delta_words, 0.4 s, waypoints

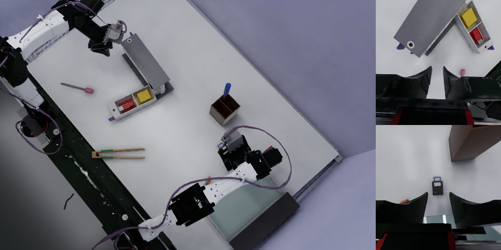R 156 1295 206, -40 70 59, 82 0 57, 58. L -299 1222 585, 56 80 -21, -23 -10 -97, 30. Camera 1356, 0 97 23, 100 0 0

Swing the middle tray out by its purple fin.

R right 0 open 1 L right 12 down 34 away 87 tipnear 1 cw 18 tipright 18 open 1
